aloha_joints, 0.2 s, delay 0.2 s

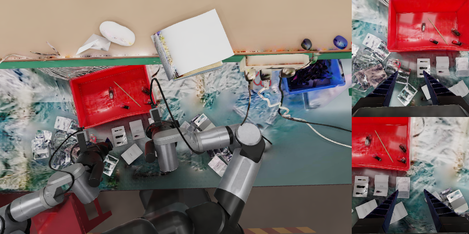R joints -51 -59 53 -134 -43 93 -6, 351 -176 103, 44 -3 -90, -8 -100 0, 72. L joints -68 57 -66 -130 45 85 7, 381 108 124, 50 -6 -87, -14 -99 -1, 73. Camera 279 -217 1071, 7 -3 -100, -39 -92 0
[-1.180, 0.989, -1.156, -2.260, 0.791, 1.485, 0.129, 0.71, -0.893, -1.023, 0.920, -2.337, -0.758, 1.622, -0.112, 0.69]

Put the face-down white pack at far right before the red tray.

[-1.180, 0.989, -1.156, -2.260, 0.791, 1.485, 0.129, 0.71, -0.773, -1.345, 0.852, -2.563, -0.681, 1.433, -0.137, 0.70]
